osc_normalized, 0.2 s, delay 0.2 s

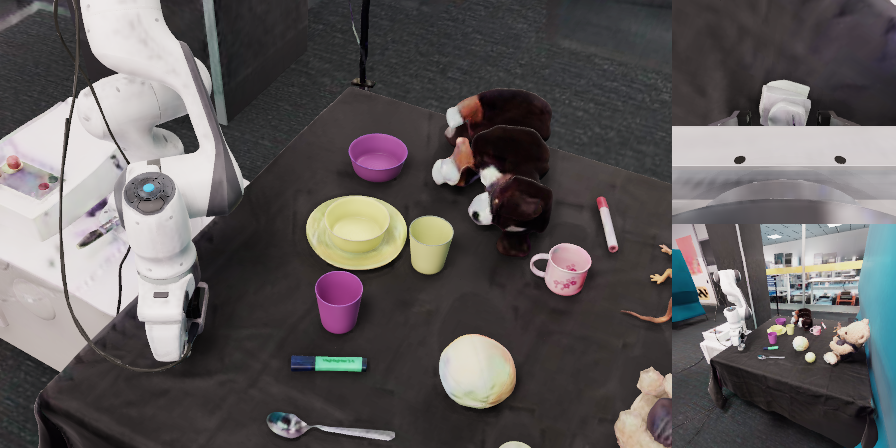R 307 -315 42, 1 0 -100, -50 86 0, 65. Camera 904 -864 982, -37 64 -68, 87 50 0

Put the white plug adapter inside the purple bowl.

[0.003, 0.002, 0.000, -0.006, 0.011, 0.000, 0.76]
